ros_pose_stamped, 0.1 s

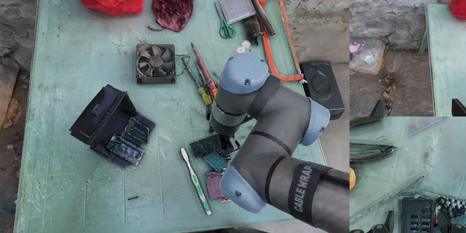R 371 -187 19, -15 -4 -99, -95 -26 15, 60. L 371 476 421, 48 -2 -88, -1 -100 2, 87. Camera 218 -12 692, 33 -9 -94, -11 -99 5
right_pose: {position: {x: 0.3709, y: -0.1865, z: 0.0186}, orientation: {x: 0.792, y: -0.606, z: -0.048, w: 0.060}}
right_gripper: {position: 0.0601}
left_pose: {position: {x: 0.3715, y: 0.4765, z: 0.4209}, orientation: {x: 0.969, y: -0.005, z: 0.246, w: 0.009}}
left_gripper: {position: 0.0870}

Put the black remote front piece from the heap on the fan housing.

right_pose: {position: {x: 0.3700, y: -0.1864, z: 0.0163}, orientation: {x: 0.792, y: -0.606, z: -0.049, w: 0.062}}
right_gripper: {position: 0.0579}
